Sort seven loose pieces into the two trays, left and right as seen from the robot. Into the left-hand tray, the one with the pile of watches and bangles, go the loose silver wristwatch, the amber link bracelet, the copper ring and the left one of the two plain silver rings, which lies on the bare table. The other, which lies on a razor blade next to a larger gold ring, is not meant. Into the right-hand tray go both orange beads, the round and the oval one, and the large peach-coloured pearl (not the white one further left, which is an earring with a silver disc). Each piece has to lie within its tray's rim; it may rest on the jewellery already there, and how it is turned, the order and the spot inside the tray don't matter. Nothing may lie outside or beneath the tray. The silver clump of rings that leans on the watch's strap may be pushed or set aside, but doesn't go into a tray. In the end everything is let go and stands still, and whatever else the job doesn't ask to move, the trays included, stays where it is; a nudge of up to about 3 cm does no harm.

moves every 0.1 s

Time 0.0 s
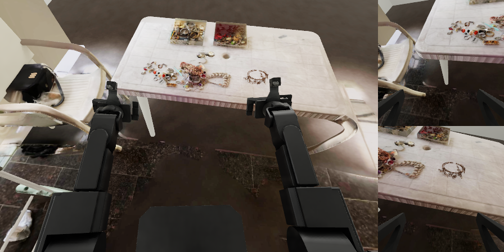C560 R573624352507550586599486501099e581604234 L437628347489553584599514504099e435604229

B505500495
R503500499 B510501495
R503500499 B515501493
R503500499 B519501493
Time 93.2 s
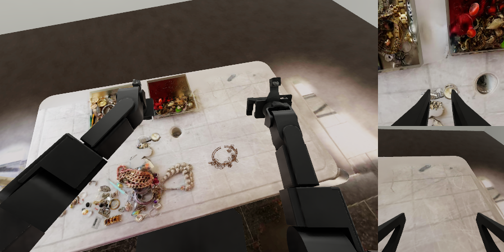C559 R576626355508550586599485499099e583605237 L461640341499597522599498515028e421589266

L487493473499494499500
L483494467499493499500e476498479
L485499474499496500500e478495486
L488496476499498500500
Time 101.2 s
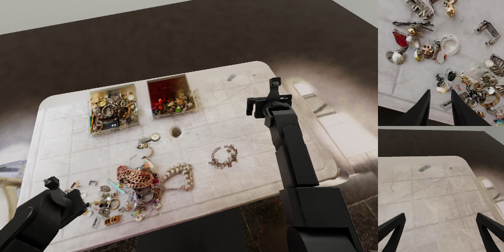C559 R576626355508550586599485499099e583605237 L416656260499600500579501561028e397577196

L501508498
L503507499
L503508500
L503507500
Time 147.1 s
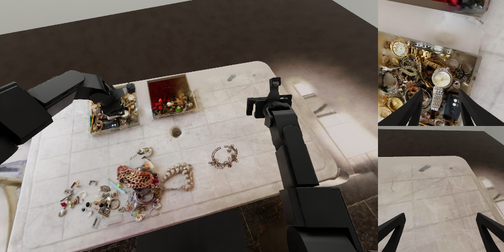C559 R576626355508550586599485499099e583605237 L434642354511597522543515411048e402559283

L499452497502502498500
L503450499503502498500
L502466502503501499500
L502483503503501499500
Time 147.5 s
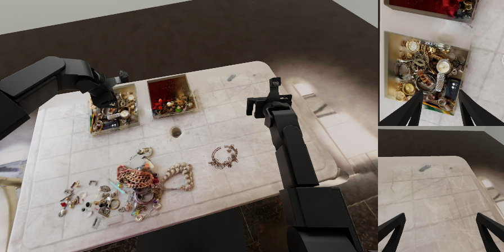C559 R576626355508550586599485499099e583605237 L434629353512597523543516411048e396554279

L501496501
L501497500
L502497500
L502497500
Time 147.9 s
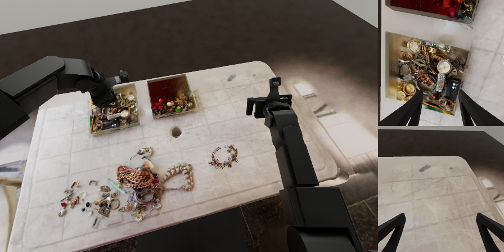C559 R576626355508550586599485499099e583605237 L434629353512597523543516411048e396554279

L501497500
L501497501
L501497500
L501497500
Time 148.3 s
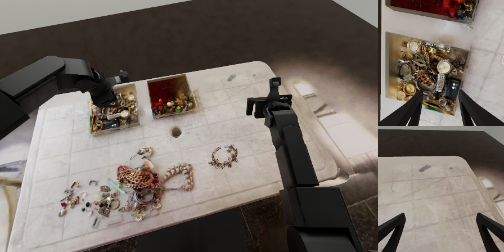C559 R576626355508550586599485499099e583605237 L434629353512597523543516411048e396554279

L501497500
L501497501
L501497500
L500498500
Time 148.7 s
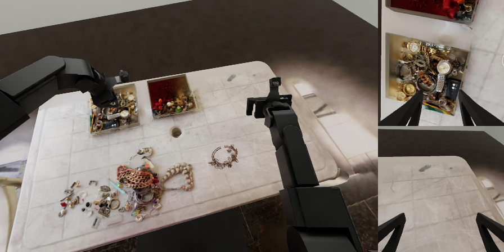C559 R576626355508550586599485499099e583605237 L434628353512596523542516411048e396554279

L500498501
L500497501
L500497501
L499498501
L499498501
done
